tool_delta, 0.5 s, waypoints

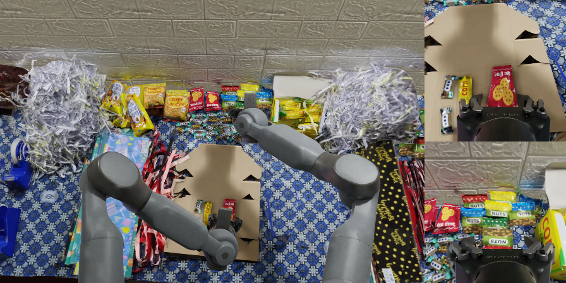R 111 1166 691, 4 78 62, 100 0 -6, 93. L 26 1224 294, 9 86 50, 98 0 -17, 68. Camera 1262, -2 90 43, 100 2 0

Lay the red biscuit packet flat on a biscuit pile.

R500500500500500500501 L500500500500500500490
